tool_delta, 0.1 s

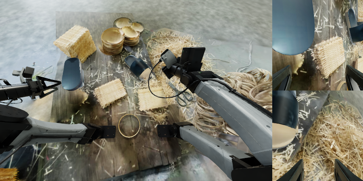R 187 391 320, -15 63 76, 71 -47 52, 44. L -426 387 176, 49 70 52, 75 -64 15, 79. Camera 631, 1 93 36, 100 -1 0

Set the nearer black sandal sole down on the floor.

R505481511497510485501 L505472497489512502499
